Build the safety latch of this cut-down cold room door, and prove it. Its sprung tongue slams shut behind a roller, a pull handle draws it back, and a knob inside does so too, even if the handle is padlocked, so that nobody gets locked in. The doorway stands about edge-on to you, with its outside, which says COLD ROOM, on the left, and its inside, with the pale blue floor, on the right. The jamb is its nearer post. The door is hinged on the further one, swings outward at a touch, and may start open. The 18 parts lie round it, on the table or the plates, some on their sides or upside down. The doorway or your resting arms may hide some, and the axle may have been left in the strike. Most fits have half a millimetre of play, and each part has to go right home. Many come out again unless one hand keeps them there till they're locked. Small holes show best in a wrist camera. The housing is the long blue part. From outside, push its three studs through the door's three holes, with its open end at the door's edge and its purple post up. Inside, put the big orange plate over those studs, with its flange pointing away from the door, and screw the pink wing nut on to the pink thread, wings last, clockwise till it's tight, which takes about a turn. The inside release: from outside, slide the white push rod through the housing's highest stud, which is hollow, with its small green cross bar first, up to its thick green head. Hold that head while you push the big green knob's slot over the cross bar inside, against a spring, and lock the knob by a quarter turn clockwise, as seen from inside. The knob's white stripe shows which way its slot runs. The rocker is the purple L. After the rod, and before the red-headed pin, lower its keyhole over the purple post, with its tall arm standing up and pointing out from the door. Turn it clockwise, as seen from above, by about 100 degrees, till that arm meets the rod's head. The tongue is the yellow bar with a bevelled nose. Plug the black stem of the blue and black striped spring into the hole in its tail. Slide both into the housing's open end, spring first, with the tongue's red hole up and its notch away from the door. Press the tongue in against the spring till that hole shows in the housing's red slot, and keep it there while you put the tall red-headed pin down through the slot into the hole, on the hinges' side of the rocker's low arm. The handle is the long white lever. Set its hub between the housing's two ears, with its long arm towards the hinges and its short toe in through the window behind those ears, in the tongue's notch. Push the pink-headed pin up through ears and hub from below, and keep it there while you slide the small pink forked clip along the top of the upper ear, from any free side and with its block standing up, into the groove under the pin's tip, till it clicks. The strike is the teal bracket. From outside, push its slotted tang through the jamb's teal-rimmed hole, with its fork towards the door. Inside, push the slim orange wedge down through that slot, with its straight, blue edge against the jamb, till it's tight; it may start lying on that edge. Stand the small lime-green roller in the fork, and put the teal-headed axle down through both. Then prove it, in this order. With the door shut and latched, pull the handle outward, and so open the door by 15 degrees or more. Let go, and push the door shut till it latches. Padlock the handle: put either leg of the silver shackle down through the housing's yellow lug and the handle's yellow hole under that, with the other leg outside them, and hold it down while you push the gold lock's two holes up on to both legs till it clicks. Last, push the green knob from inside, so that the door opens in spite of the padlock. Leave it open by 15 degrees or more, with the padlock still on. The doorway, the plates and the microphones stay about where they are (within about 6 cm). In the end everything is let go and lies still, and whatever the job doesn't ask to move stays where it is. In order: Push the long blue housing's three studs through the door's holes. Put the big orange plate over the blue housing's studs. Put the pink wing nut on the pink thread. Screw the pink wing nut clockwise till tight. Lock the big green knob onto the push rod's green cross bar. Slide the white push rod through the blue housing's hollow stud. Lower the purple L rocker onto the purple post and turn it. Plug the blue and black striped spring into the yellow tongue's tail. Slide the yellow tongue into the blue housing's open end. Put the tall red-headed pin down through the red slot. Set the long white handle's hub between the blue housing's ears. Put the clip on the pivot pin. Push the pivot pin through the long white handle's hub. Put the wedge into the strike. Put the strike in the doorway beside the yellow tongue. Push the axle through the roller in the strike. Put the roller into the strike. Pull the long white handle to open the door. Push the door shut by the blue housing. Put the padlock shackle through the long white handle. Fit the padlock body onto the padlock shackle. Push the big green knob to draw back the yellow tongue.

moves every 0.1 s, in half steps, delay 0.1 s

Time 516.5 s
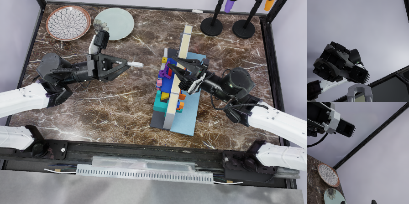C567 R517646344411484543539425553022 L489640336596473505476409467024

R477474433479470521500 L455488402528524493490
R474474425477466521500 L468496429520518495490
R470474417473460521500 L484500457514512499490
R470474415471458521500 L495506482508506502490
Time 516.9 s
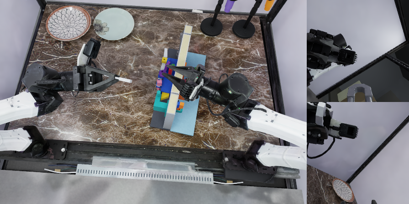C567 R513644335407480532536433565022 L483637324594468492467414460024

R470476417471458519500 L500512490504504504490
R474482429473464515500 L500512492
R477488441475468511500 L500512494
R476492455478476507500 L500510496
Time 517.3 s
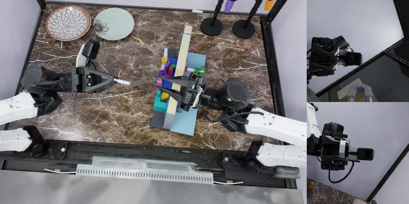C567 R509640324405475517529443577022 L482637322594468490467415459024

R474494463482480505500 L500508496
R481494475486486503500 L500506498
R479488485490492504500
R482480491494494504500
